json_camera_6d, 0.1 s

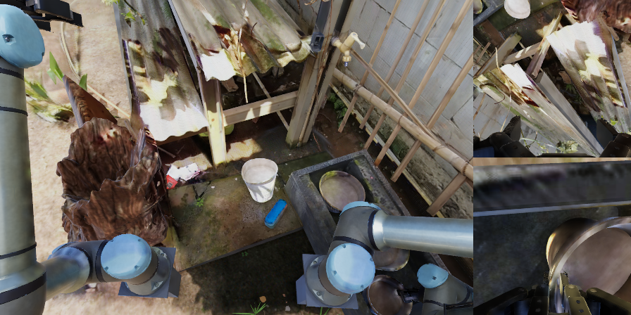R 650 531 1043, -21 37 91, -95 14 -27, 13. L -370 -289 572, 33 -17 93, -95 -4 32, 88. Camera 1269, -1 -55 -83
{"right": {"position": [0.650, 0.531, 1.043], "rotation": [0.230, 0.918, -0.322, -0.951, 0.142, -0.274], "gripper": 0.013}, "left": {"position": [-0.370, -0.289, 0.572], "rotation": [0.021, 0.985, 0.172, -0.945, -0.037, 0.324], "gripper": 0.088}}

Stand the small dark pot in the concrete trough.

{"right": {"position": [0.648, 0.534, 1.049], "rotation": [0.229, 0.919, -0.320, -0.951, 0.141, -0.276], "gripper": 0.000}, "left": {"position": [-0.370, -0.289, 0.572], "rotation": [0.020, 0.985, 0.173, -0.945, -0.038, 0.324], "gripper": 0.088}}
